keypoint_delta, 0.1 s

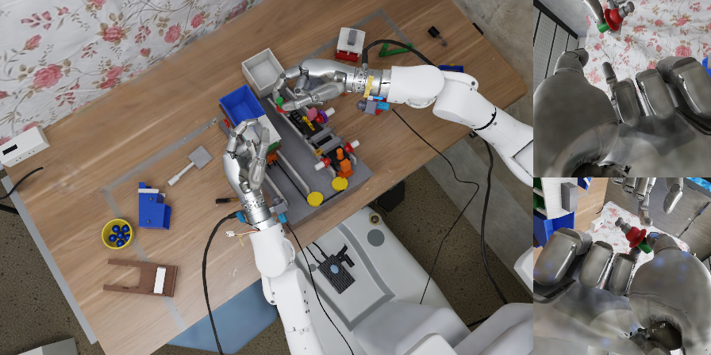R 32 818 361, -74 17 -66, 55 -42 -72, 12, tips -57 -151 233, -55 -171 234, -29 -143 139, -8 -143 134, 11 -149 126. L -10 823 312, 52 -49 70, -59 39 71, 23, tips -63 150 219, -62 183 221, -33 153 124, -12 156 120, 8 161 112. Camera 1205, 0 97 24, 100 0 0

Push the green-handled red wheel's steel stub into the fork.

R489489507537553485523563503i500500500 L500500500497502503502498497t500500500i500500500m500500500
